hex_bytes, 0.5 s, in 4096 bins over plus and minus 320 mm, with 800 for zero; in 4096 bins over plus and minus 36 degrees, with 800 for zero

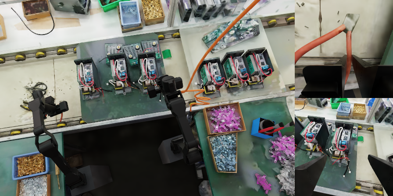R 76 1115 443, -23 66 72, 95 -2 32, 86. L -556 1364 334, 21 97 10, 93 -23 29, 8. Camera 1468, 0 95 30, 100 0 0

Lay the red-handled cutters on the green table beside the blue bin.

80080080080080080000076174B79193D9A91C8FFF
